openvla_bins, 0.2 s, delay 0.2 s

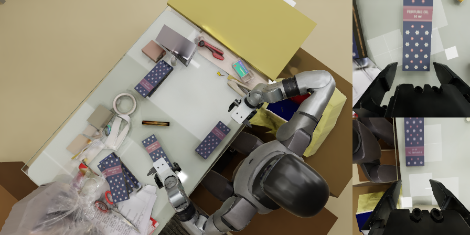R 238 -7 1052, -27 43 86, -73 -67 11, 59. L -44 213 1082, -20 -22 95, 85 -52 6, 77. Camera 1131, -1 -14 -99

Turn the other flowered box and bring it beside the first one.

122 125 127 109 136 142 188 129 128 127 128 128 128 209
